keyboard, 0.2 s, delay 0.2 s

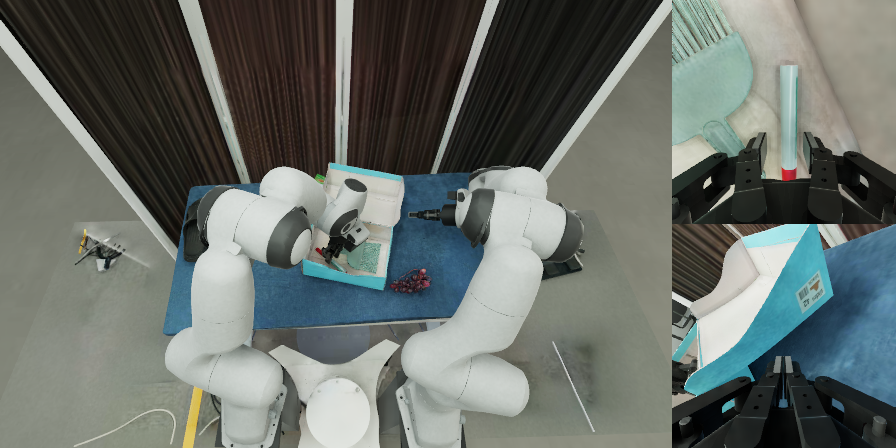R 276 1087 721, -83 45 31, 55 69 46, 1. L -15 1136 580, -21 96 -21, -64 -29 -71, 34. Camera 1164, 0 85 53, 100 0 0

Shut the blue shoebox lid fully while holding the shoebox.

R> a6 f12 x1 L> a7 r37 s8 k2 q7 l11 x1
